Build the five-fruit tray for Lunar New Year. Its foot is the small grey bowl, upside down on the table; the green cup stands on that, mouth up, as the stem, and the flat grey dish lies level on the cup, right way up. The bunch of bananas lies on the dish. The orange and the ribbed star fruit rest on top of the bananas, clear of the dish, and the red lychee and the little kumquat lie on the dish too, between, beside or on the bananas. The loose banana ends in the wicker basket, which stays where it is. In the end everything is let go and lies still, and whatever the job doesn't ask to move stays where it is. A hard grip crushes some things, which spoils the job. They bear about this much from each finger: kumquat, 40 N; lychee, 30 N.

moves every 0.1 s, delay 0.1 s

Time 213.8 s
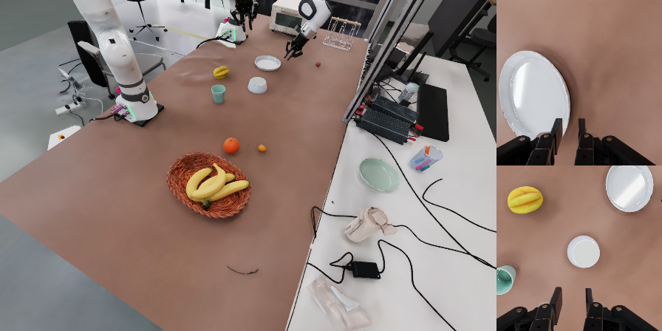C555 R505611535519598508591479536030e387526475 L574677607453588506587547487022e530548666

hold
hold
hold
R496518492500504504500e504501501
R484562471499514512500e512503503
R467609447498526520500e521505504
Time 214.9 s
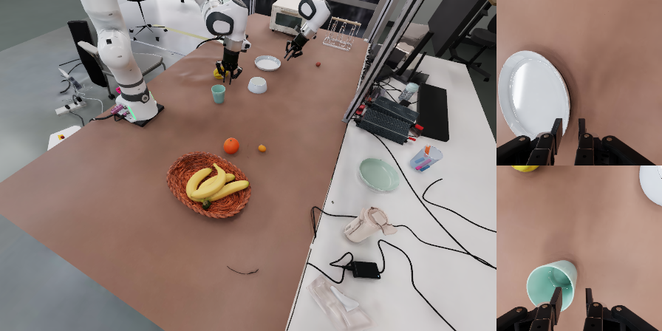C555 R480665505484599502598516486030e399529476 L574678607454588507587547487022e530548666

R501497503
R499500498
hold
hold
hold
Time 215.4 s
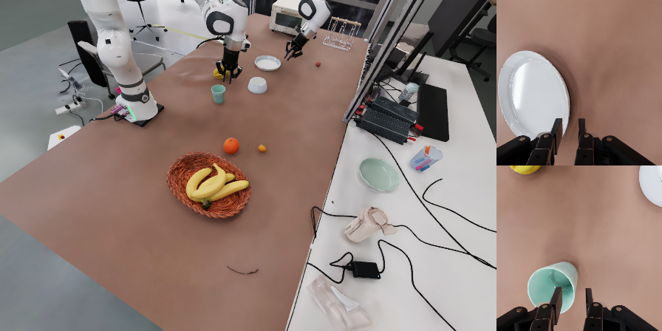C555 R480664506484599502598516486030e399529476 L574678607454588507587547487022e530548666

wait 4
R497505494
R494511487
R493520490
R496524497
R497526503
R498526502
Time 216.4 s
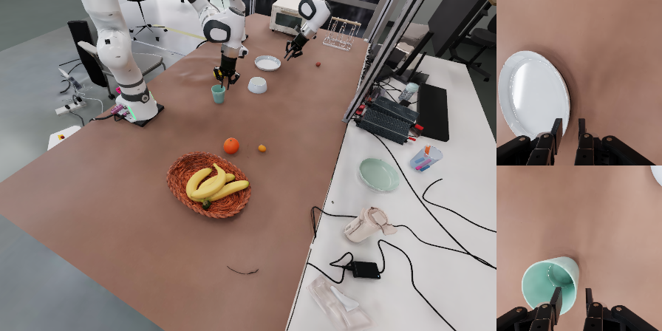C555 R477672502484599502598516486030e401529476 L574678607454588507587547487022e530548666

R499516501
R500509502
R500502502501501500470
R500501502501501500470
R500500501500500500474
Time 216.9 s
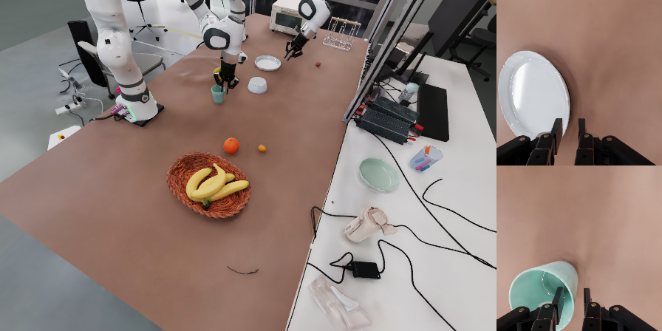C555 R477678503485599502598516485021e405531478 L574678607454588507587547487022e530548666

R500499501500500500485
R500499501500500500495
R501500500
R501489500
R501479500
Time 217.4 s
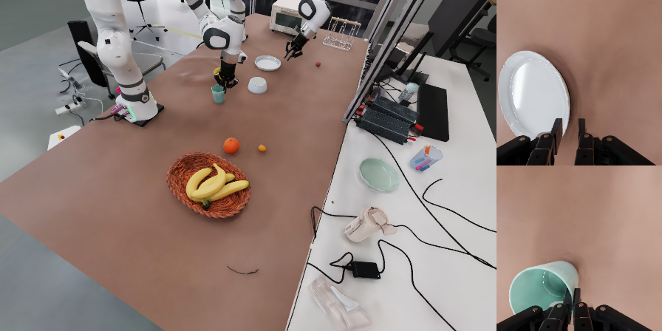C555 R477678503485599502598515485005e404531477 L574678607454588507587547487022e530548666

R502466501
R503461502
R508468505
R511476506
R507491504
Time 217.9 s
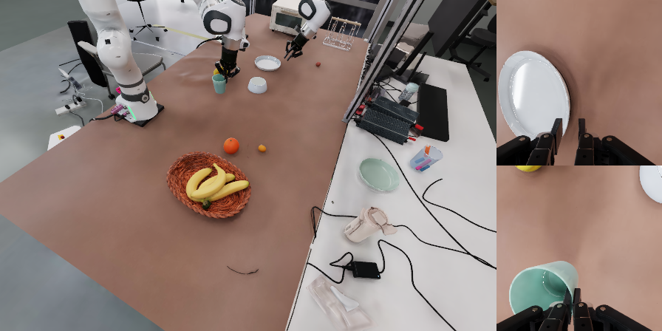C555 R479662504485599503598515485005e396528475 L574678607454588507587547487022e530548666

R502498501
hold
hold
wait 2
R505499502500501500496e504501501
R516497508500506500496e511504504
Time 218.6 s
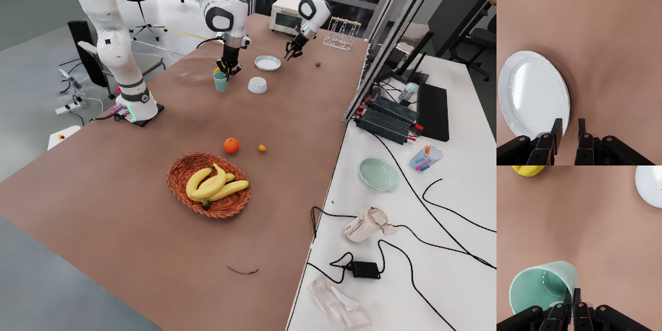C555 R481660505485599502598515485005e398528475 L574678607454588507587547487022e530548666

R530494515500512500496e521508507
R543492523500516500496e530513511
R551490528500519500496e536517513
R555491532500522501496e539521515
R555492533500524501496e540525515
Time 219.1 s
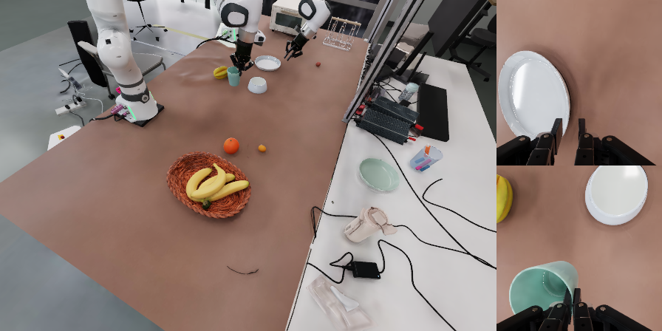C555 R500657515488599506590514459005e409534480 L574678607454588507587547487022e530548666

R554494533500523501496e539528515
R548495532501522501496e535528513
R542496529501520502496e531528512
R534497524501517502496e525525510
R524498518501512502496e519520508
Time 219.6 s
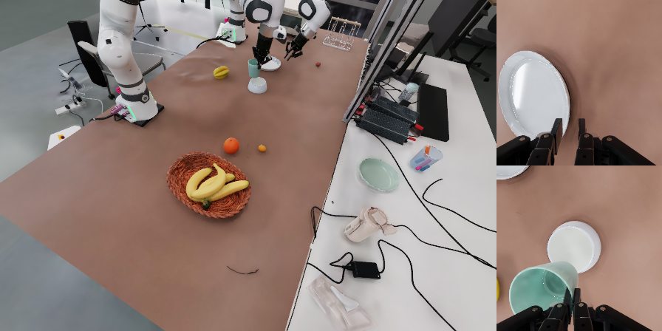C555 R525655531490599511566515426005e426546486 L574678607454588507587547487022e530548666

R513499511501507501496e510512504
R504499504e503504501
hold
hold
hold
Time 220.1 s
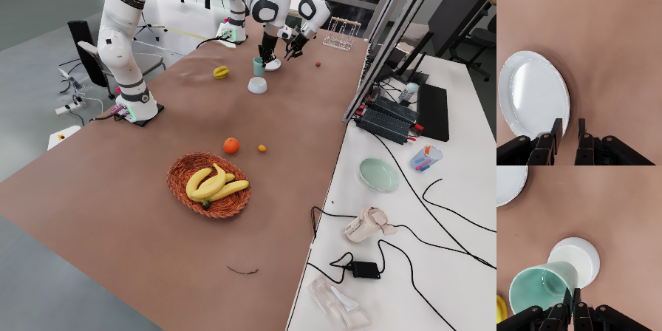C555 R530655535490599513559516421005e431552488 L574678607454588507587547487022e530548666

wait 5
R501509500
R501519500501500499496
R502527500
R502527500
R501515501
R502508501
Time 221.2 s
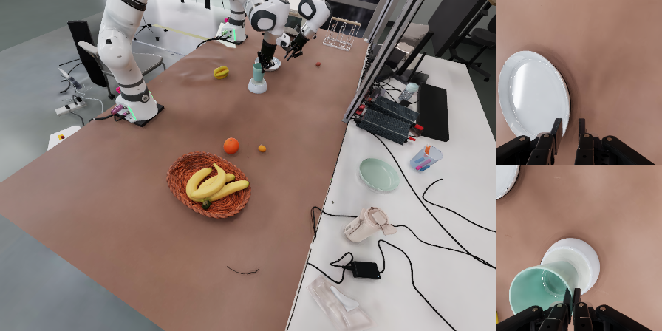C555 R530664535491599513559516421005e433554489 L574678607454588507587547487022e530548666

R501503500
R501504500
R501503500500500499521
R501502500500500499521
R501500500500500500519
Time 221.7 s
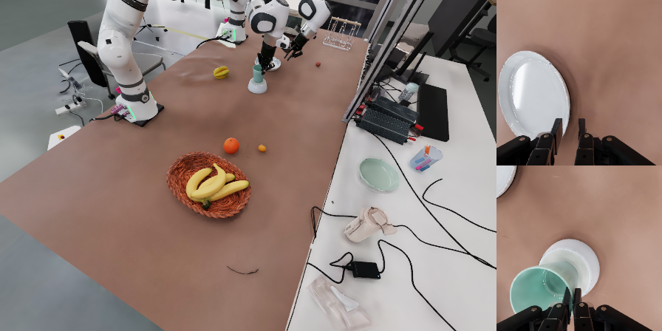C555 R530666535491599514559516421011e433554489 L574678607454588507587547487022e530548666

R500500500500500500508
R501490499
R502480497
R502466496500500500531
R501461495499500500531
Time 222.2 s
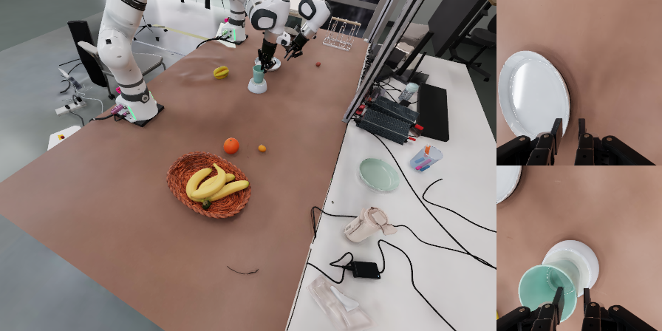C555 R531660535491599514559516421027e432553488 L574678607454588507587547487022e530548666

R501467497499500500528
R500474498499500501518
R500489499499500501508
R501497499
R501502499
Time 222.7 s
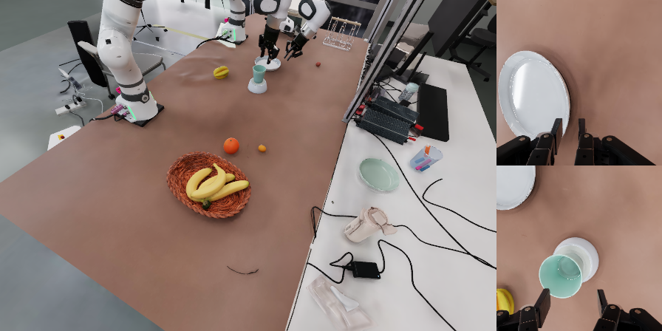C555 R531646534491599514559517421057e429549487 L574678607454588507587547487022e530548666

R501502499
hold
hold
hold
hold
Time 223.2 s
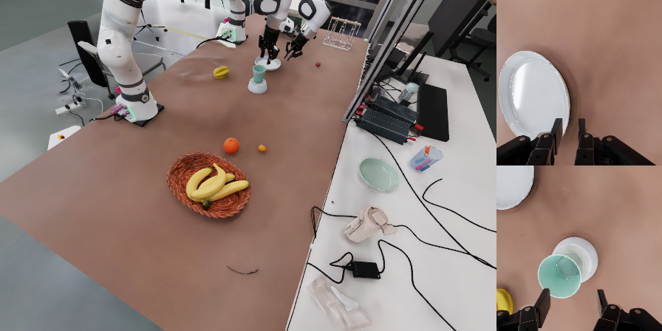C555 R531647534491599513559516421057e430549486 L574678607454588507587547487022e530548666

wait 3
R503501493e500499498
R509502472500500499500e501498491
R517505442500500498500e503497480
R522508412500500497500e504495469
R519509389499499496500e502494462
R512510373499498496500e499494458
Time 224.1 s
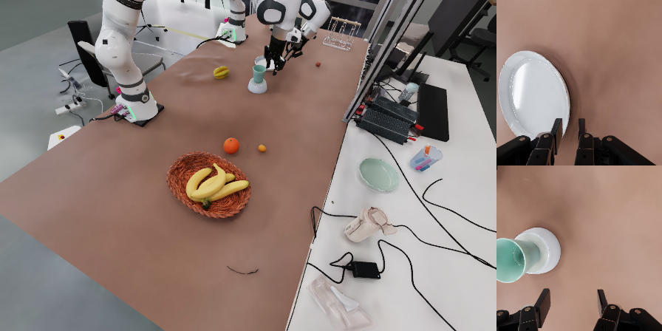C555 R540650505494599512559513420057e431549478 L574678607454588507587547487022e530548666

R500511359499498497500e496493454
R487512348498498497500e492494451
R472512345497497497500e487493450
R455512350497497497500e481492452
R440512358497497498500e477493455
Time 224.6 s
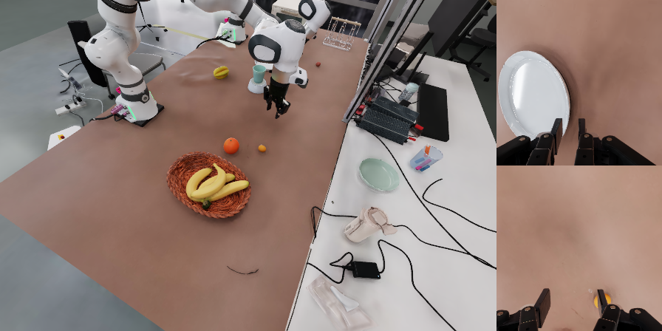C555 R535656426499600507562506422057e428547454 L574678607454588507587547487022e530548666

R429511369497497499500e474493459
R423509386497497500500e473494464
R423508405498497500500e473494470
R426507424498498500500e474494477
R436506443498498500500e477495482
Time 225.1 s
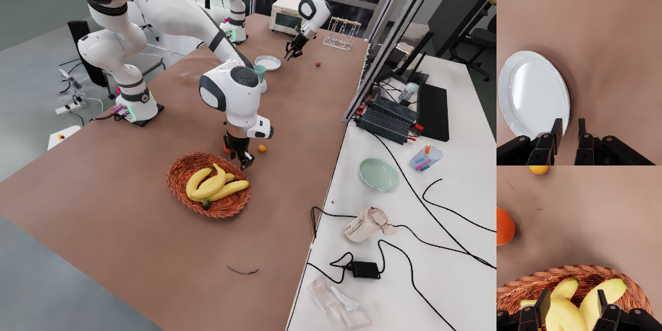C555 R497661362500600502565501424057e416544434 L574678607454588507587547487022e530548666

R452504462e483496489
R474502482e490498494
R492500496e496499499
R501499503
R501500503
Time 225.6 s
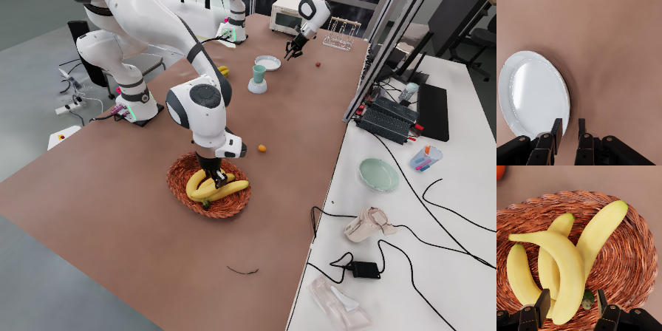C555 R480663347500600500566500425057e410543429 L574678607454588507587547487022e530548666

hold
hold
hold
hold
hold
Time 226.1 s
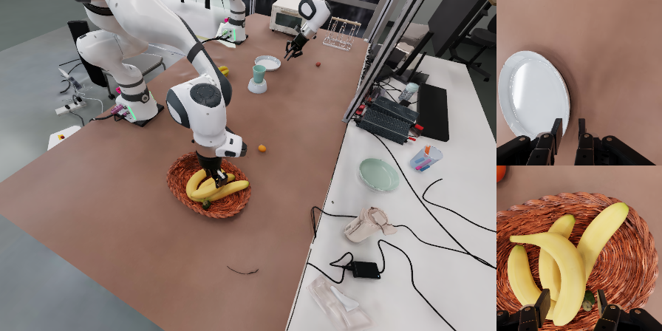C555 R480663348500600500566500425057e410543429 L574678607454588507587547487022e530548666

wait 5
L494507503
L487513506
L484520505
L485521503
L488520502
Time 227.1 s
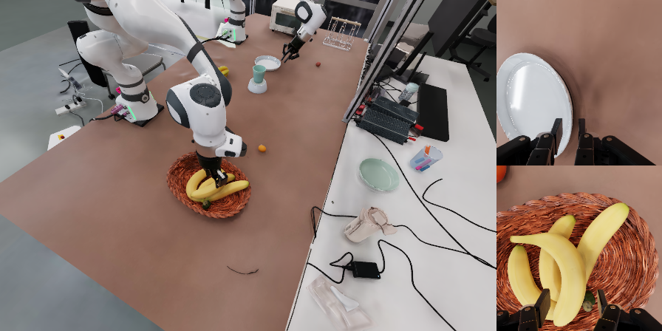C555 R480663348500600500566500425057e410543429 L569683609453588507587547487022e530548666

L489522501
L492515500
L495508499
L499500500500500500478
L500499500500500500478
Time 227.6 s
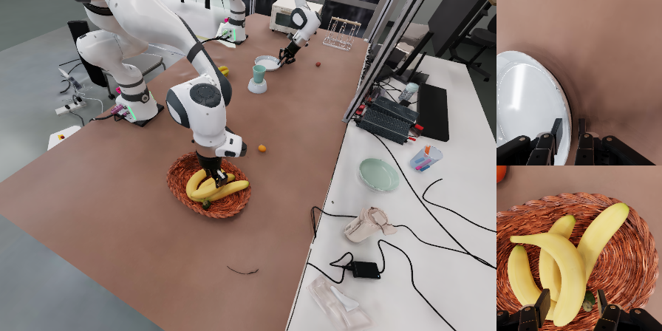C555 R480663348500600500566500425057e410543429 L565691610454588507587547487020e531550664

L500499500500500500482
L500499500500500500493
hold
L501499500
L501487500
L501475500
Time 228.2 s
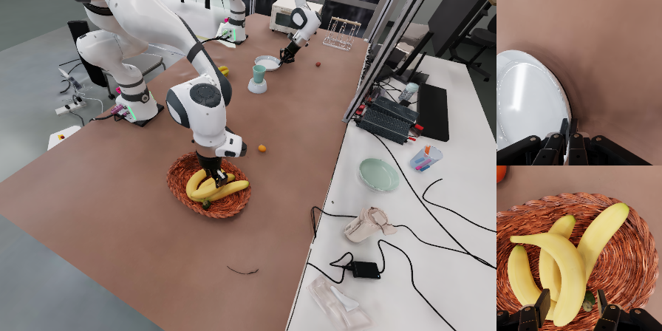C555 R480663348500600500566500425057e410543429 L565690610454588507587547487004e530549665

L498461496
L495457492
L493460483
L492463477
L493470479
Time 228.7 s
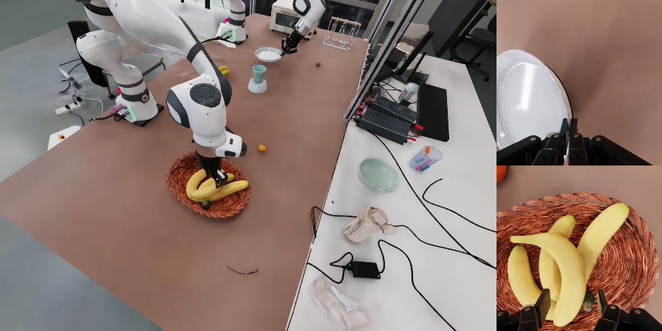C555 R480663348500600500566500425057e410543429 L564671604454589507588547487004e524543669

L494474483
L497486493
L498496498
L499502501
hold
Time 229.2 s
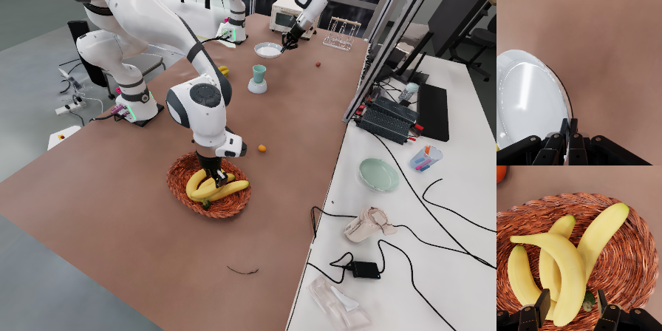C555 R480663348500600500566500425057e410543429 L563663599454588507587547487004e522542669

hold
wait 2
L499497493500499501496e501502498
L499491475500496501496e502506491
L496483451500493501496e504513483
L491476432500491502496e504518475
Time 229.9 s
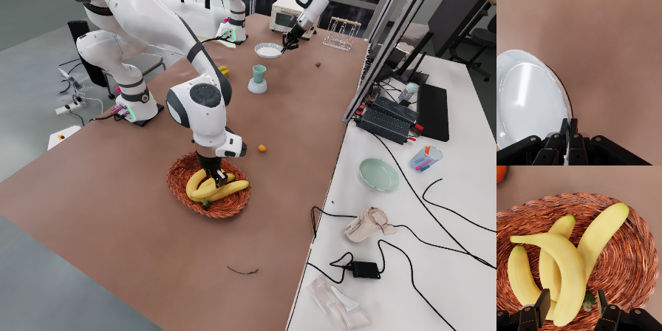C555 R480663348500600500566500425057e410543429 L562660592453588505588547491004e523543666

L485471423500489503496e503523471
L480468423500489504496e502525469
L475468428500491505496e499526470
L473470439501493505496e498524473
L477477454501495504496e498520479
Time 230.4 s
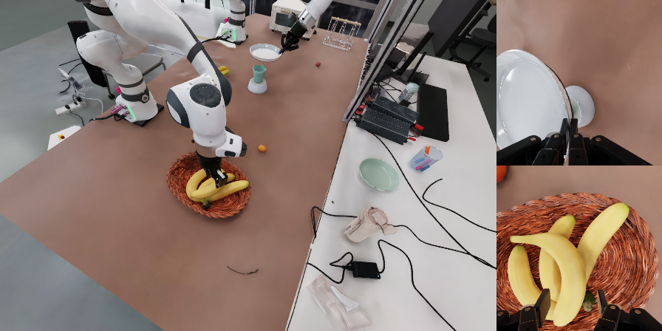C555 R480663348500600500566500425057e410543429 L552645554448585496585553506004e523553654

L485486474500497502496e498512488
L495495491e499504496
hold
hold
hold
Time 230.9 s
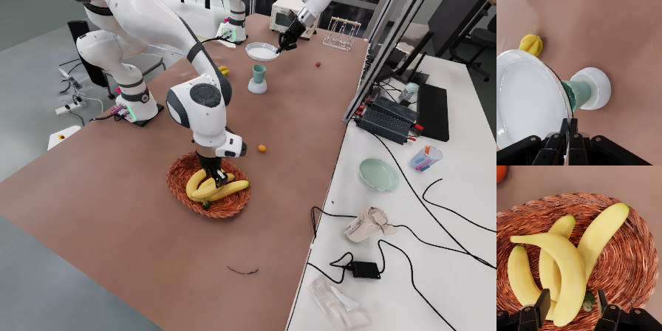C555 R480663348500600500566500425057e410543429 L547640545446584494583555510004e523558648

hold
hold
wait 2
L498510500503500497496
L497521500505500494496
L496529498504500495496
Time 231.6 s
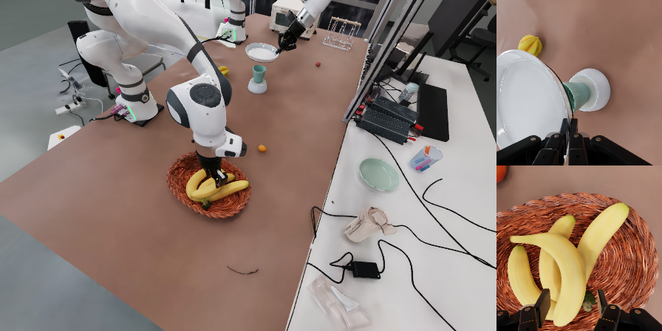C555 R480663348500600500566500425057e410543429 L547642545447585496584553511004e522558648

L499529498
L503527502
L502525501
L499517499
L500510498
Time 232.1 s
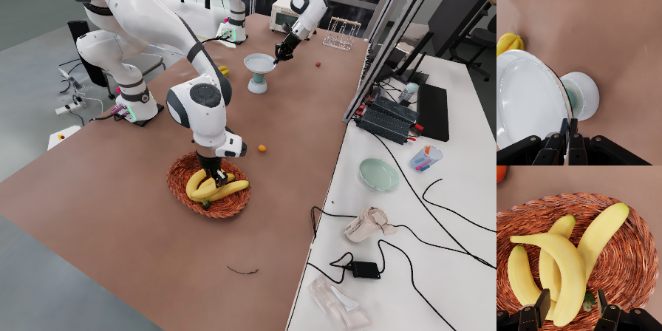C555 R480663348500600500566500425057e410543429 L546656545450587498586550512004e521561645

L500503499
L500502499e495501497
L500501499500500500521e495501497
L500500499500500500521
L501499500500500500519
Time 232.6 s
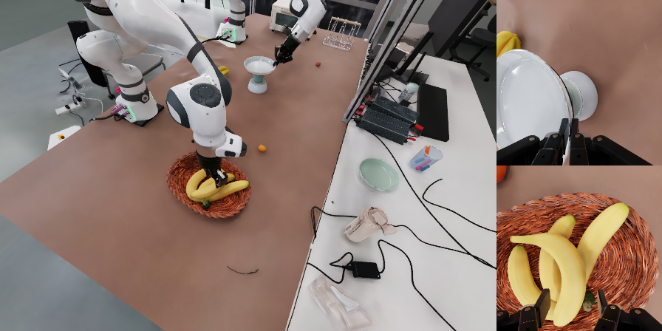C555 R480663348500600500566500425057e410543429 L546658545450587497586550512011e520562644

L502500501500500500508
L505491501
L509482500
L513469501501500500525
L512465501501500500526
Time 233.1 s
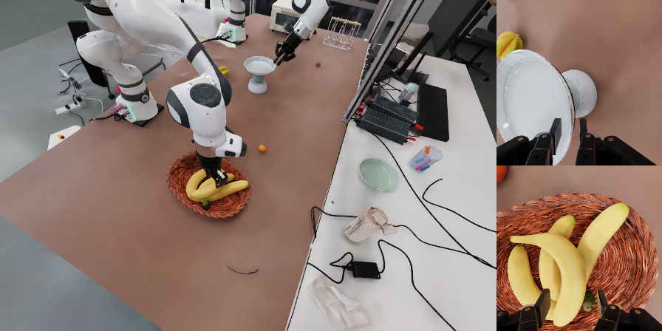C555 R480663348500600500566500425057e410543429 L549653545450587497586550512026e521562645

L506468500501500500521
L501474500501500500511
L499488500
L500497500
L500503500
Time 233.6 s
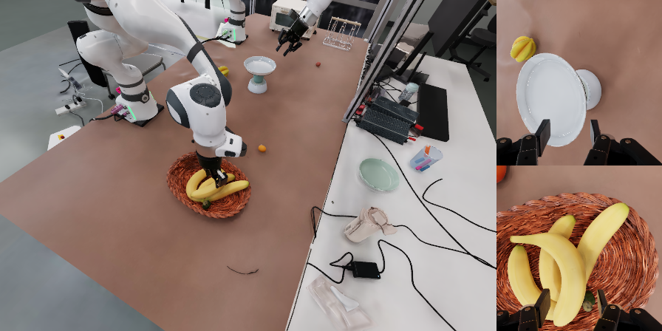C555 R480663348500600500566500425057e410543429 L551640545450586498586550512050e522561646

hold
hold
hold
L504502501499500499500e500499501
L516507505498502497500e503499503
L533515513496504495500e508499506
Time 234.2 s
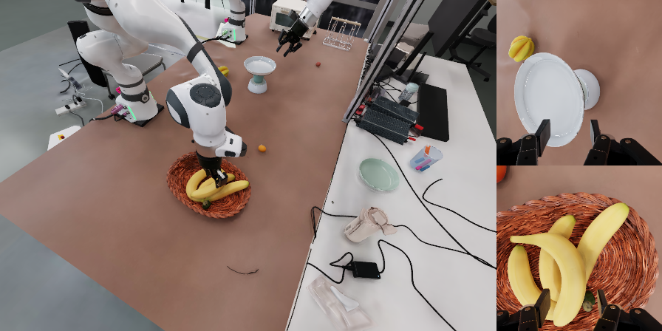C555 R480663348500600500566500425057e410543429 L553641545451587497586549511050e523561646

L549521522495505493500e513499509
L560526529494507492500e516498512
L566528536494510490500e517497515
L571530543494512489500e518497517
L573532550494514488500e519496519
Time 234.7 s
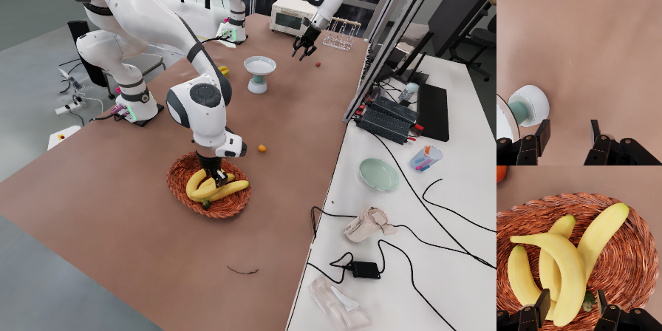C555 R480663348500600500566500425057e410543429 L582653560464593495593535495050e530561652

L572531556495515487500e519496521
L568528560496516487500e518495523
L563526562498518488500e517496523
L557525562499518489500e516497522
L549523559500518490500e514498521
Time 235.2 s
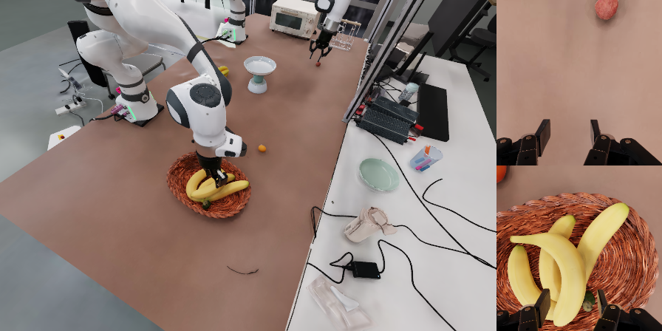C555 R480663348500600500566500425057e410543429 L619669592485599496593513465050e539560662

L540519554500517491500e511497520
L532515548501515492500e509496518
L524511539501513494500e507497515
L516508527501510496500e505498511
L509504515500505498500e503499506
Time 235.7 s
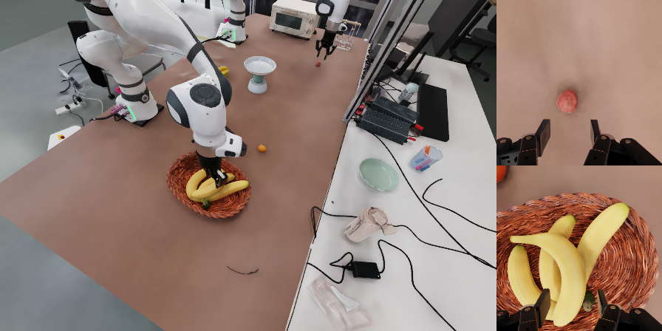C555 R480663348500600500566500425057e410543429 L638677618499600500580501440050e544559671

L502501504e501499502
hold
L498499499
hold
hold
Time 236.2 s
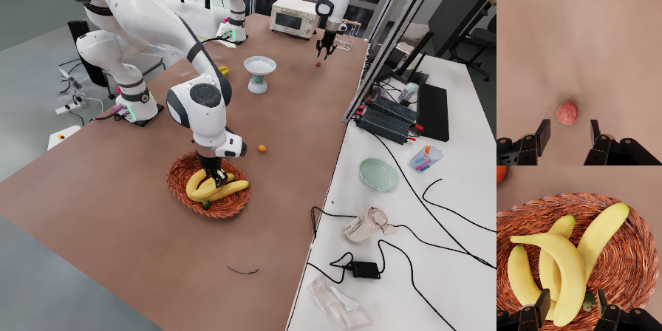C555 R480663348500600500566500425057e410543429 L639678620500600500579500438050e545559672

hold
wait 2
R500510502500498500500
R500520504500496500500
R500528503500497500500
R500528501
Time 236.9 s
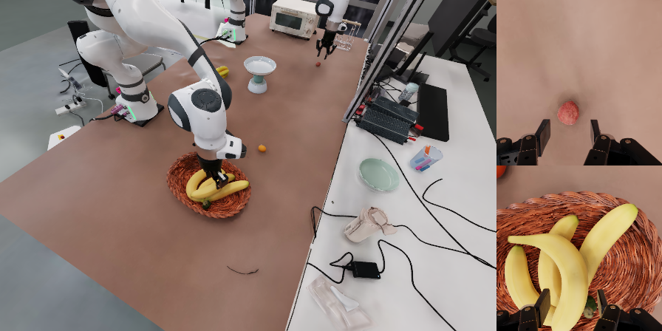C555 R480668349500600501569501427057e411545428 L639678620500600500579500438050e545558672

R500524500
R500524500
R500516500
R500509500
R500500500500500500463
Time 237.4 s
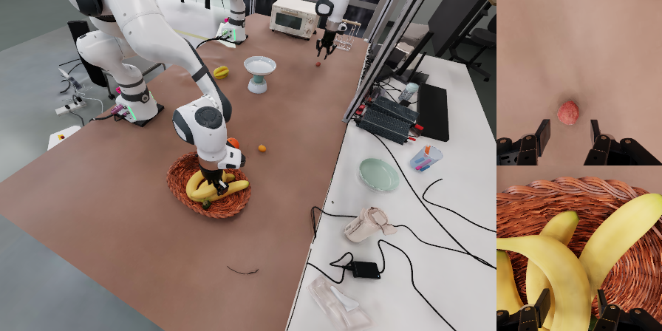C555 R480680349500600501569500428057e414549424 L639678620500600500579500438050e545558672

R500499500500500500464
R500498500500500500467
R500498500500500500478
R500499500500500500482
R499498500500500500483
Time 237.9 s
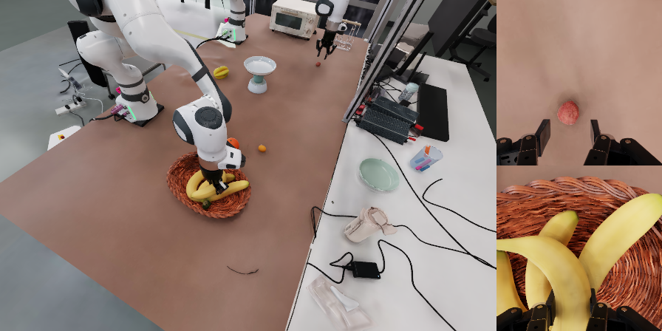C555 R480680349500600500569500428038e414549424 L639678620500600500579500438050e545558672

R499488501500500500483
R499477501
R499464502
R499459501
R499465501
R499471501
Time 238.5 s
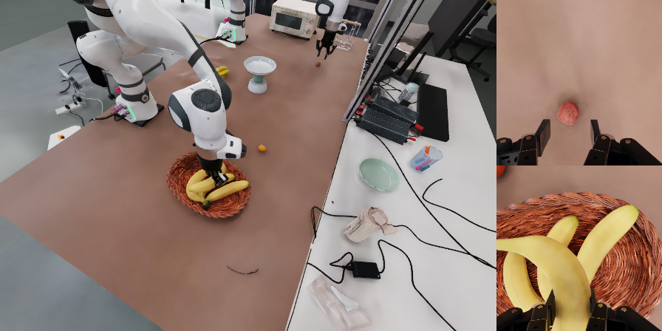C555 R480665349500600500569500428038e410544428 L639678620500600500579500438050e545558672

R499488501
R499497500
R499502500
hold
hold
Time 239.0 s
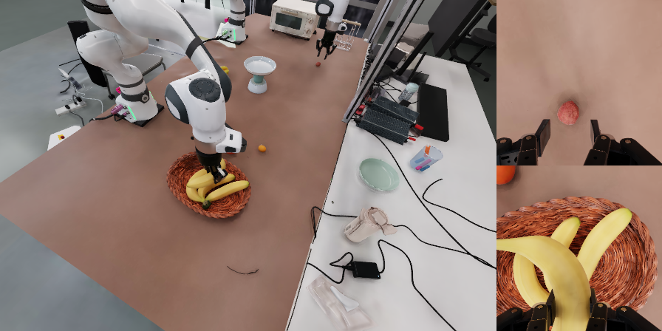C555 R480660349500600500569500428038e409542430 L639678620500600500579500438050e545558672

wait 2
R500500500500521500490
R500500500500543500490
R500500500500550501490
R502500501500550501490
R501500500500549501490
